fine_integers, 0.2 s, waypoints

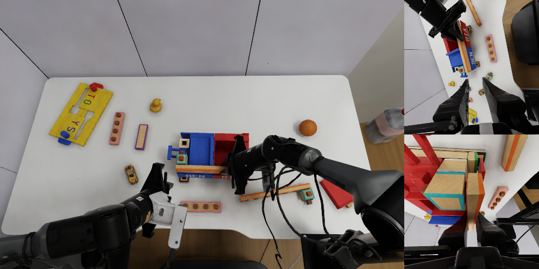R 223 -33 104, 3 53 -85, -100 4 0, 15. L 136 117 221, 43 -26 -87, -86 18 -48, 30. Camera 12 8 854, 40 3 -92, 0 -100 -4
22336,-3269,10426,-18642,19408,5251,1538,13589,11673,22058,-17657,22620,-7138,2983

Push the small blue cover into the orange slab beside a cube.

20650,-4195,7848,-19062,20188,5772,0,13614,11684,22048,-17644,22619,-7130,3030
